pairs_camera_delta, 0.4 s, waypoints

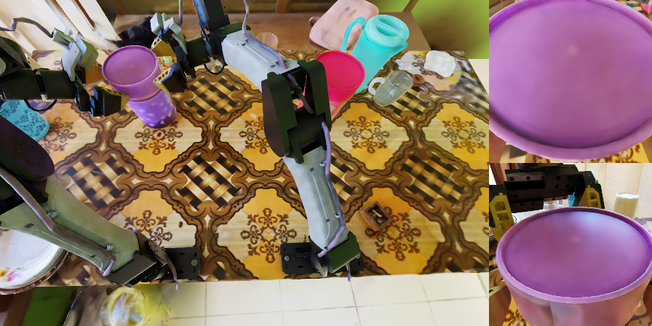R -218 -239 516, -95 29 7, -25 -90 36, 94. L -316 -190 508, 66 -26 71, 63 71 -33, 94. Camera 574, 2 -38 -93

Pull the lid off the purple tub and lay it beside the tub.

R: position x=-17 y=+16 z=-5 rotation rx=-1.4 ry=-1.0 rz=-2.0 | L: position x=+21 y=-12 z=-13 rotation rx=+1.7 ry=+0.5 rz=+1.1
